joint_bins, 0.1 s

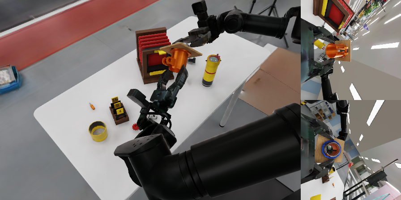R joints -40 -32 40 -74 -61 24 71, 464 -7 291, -9 99 11, 85 13 -52, 79. L joints 126 132 75 -88 113 -35 -59, 432 38 250, 31 -88 35, -78 -3 62, 62. Camera 73 535 789, 45 -44 -77, -70 -71 0

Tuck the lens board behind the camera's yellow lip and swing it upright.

128 128 128 128 128 128 128 118 128 128 128 128 128 128 128 55
